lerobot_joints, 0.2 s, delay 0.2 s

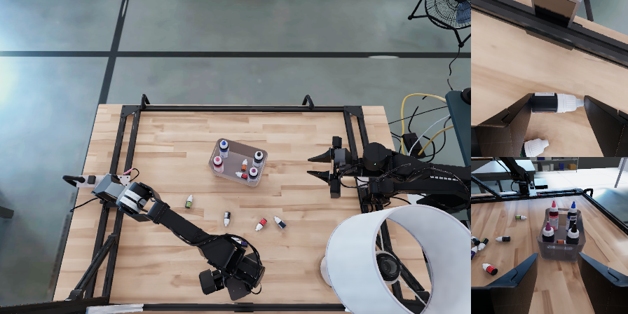R joints -9 26 20 -15 1 0, 45 -210 189, 17 93 -34, 98 -18 0, 37. L joints -29 135 110 -50 13 39, -285 33 40, -32 -10 -94, -34 94 1, 49. Camera -293 31 1006, 41 0 -91, 0 -100 0
{"right_j1.pos": -9.3, "right_j2.pos": 26.0, "right_j3.pos": 20.3, "right_j4.pos": -14.6, "right_j5.pos": 0.7, "right_j6.pos": 0.2, "right_grip.pos": 47, "left_j1.pos": -29.1, "left_j2.pos": 134.7, "left_j3.pos": 110.1, "left_j4.pos": -50.0, "left_j5.pos": 12.8, "left_j6.pos": 39.0, "left_grip.pos": 61}

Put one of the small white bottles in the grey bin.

{"right_j1.pos": -9.3, "right_j2.pos": 26.0, "right_j3.pos": 20.3, "right_j4.pos": -14.6, "right_j5.pos": 0.7, "right_j6.pos": 0.2, "right_grip.pos": 47, "left_j1.pos": -15.6, "left_j2.pos": 126.1, "left_j3.pos": 104.0, "left_j4.pos": -58.3, "left_j5.pos": 13.2, "left_j6.pos": 40.5, "left_grip.pos": 44}
